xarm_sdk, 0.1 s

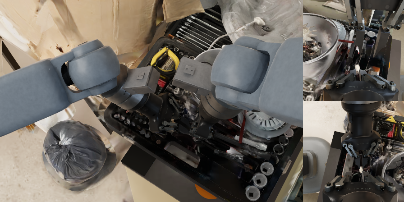R 375 3 106, 1 14 -99, 100 -6 0, 23. L 392 12 38, 2 -69 -73, -100 -4 1, 9. Camera 99 15 874, 38 12 -92, 29 -96 0
right.set_servo_cartesian([375.3, 3.4, 106.4, -179.9, -8.3, 86.8])
right.set_gripper_position(192)
left.set_servo_cartesian([391.7, 12.2, 38.4, 179.2, -43.5, -87.2])
left.set_gripper_position(71)

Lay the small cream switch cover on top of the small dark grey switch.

right.set_servo_cartesian([384.0, 43.6, 94.6, -180.0, -7.7, 88.8])
right.set_gripper_position(191)
left.set_servo_cartesian([390.2, 54.6, 54.9, 180.5, -43.6, -89.6])
left.set_gripper_position(28)
